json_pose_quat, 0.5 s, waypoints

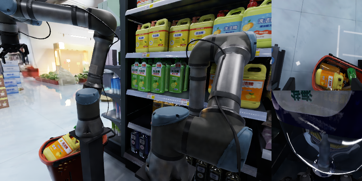R 667 -400 219, 91 -18 37, 19 98 0, 36. L -184 667 530, 7 36 -93, 99 10 12, 88. Camera -396 -396 538, 77 60 -21, 61 -79 0
{"right": {"position": [0.667, -0.400, 0.219], "rotation": [0.824, 0.053, 0.558, -0.082], "gripper": 0.036}, "left": {"position": [-0.184, 0.667, 0.530], "rotation": [0.092, -0.652, -0.735, -0.161], "gripper": 0.088}}

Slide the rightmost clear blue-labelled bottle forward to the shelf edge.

{"right": {"position": [0.589, -0.405, 0.220], "rotation": [0.818, 0.082, 0.555, -0.126], "gripper": 0.000}, "left": {"rotation": [0.092, -0.651, -0.736, -0.161]}}
